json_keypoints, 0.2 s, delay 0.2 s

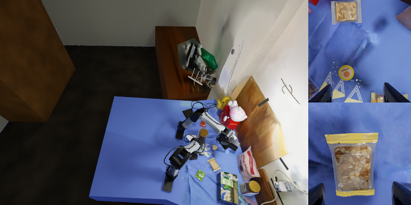R 127 -8 56, -2 -1 -100, 39 -92 1, 72. L 361 120 190, 30 33 -89, 70 -71 -3, 55. Camera -34 -550 1382, -19 59 -78, 95 30 0
{"right": {"points": [128.6, -5.9, 175.9, 108.7, 34.8, 55.6, 144.7, -50.2, 56.3]}, "left": {"points": [325.5, 79.6, 297.7, 387.4, 92.8, 189.0, 334.8, 146.4, 191.6]}}

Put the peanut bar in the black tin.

{"right": {"points": [126.5, -2.7, 172.7, 107.3, 37.6, 52.1, 144.1, -47.4, 53.4]}, "left": {"points": [308.4, 148.5, 293.7, 364.6, 168.0, 182.7, 302.5, 212.1, 185.1]}}
